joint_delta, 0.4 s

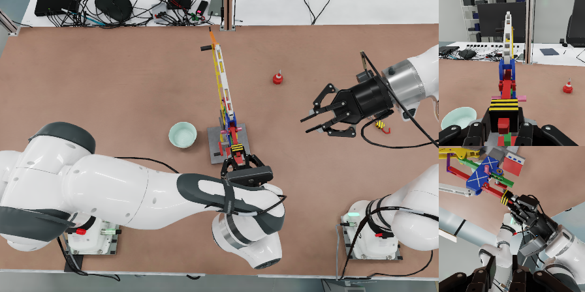R joints 49 -60 -8 -155 46 120 81, 168 -188 486, -17 80 -58, -83 -43 -35, 26. L joints -87 24 -13 -108 67 86 -135, 179 -25 271, 93 18 -31, 18 -98 -2, 35. Camera -124 9 1060, 38 3 -93, 2 -100 -3

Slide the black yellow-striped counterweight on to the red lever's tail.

R500500500500500500500501 L500500500501500500500514
